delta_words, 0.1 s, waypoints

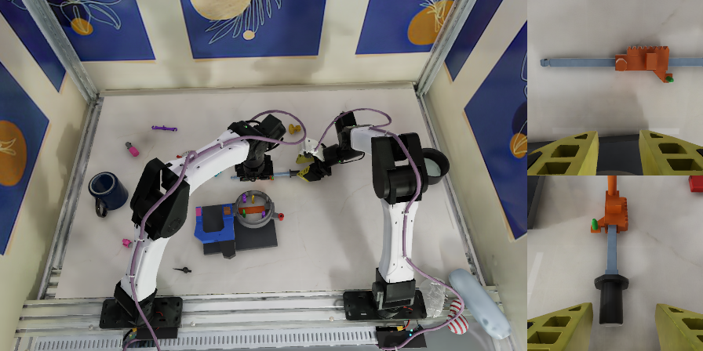R 101 949 585, -81 59 -2, -4 -1 100, 39. L -34 897 526, 2 98 19, 100 -3 6, 26. Camera 977, -1 86 51, 100 1 0

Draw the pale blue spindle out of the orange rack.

R left 6 down 10 near 8 tipnear 1 ccw 1 tipright 1 open 1 L right 1 up 3 away 2 tipaway 1 open 1
